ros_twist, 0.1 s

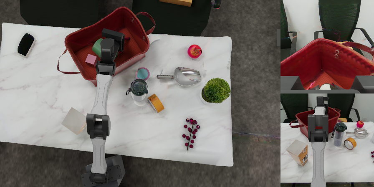R 635 -260 152, 79 -48 -39, -51 -86 3, 30. Camera 109 -229 1534, 16 -4 -99, -25 -97 0

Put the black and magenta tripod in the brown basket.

twist: {linear: {x: 0.003, y: 0.001, z: -0.006}, angular: {x: -0.03, y: -0.03, z: -0.03}}
gripper: {position: 0.019}
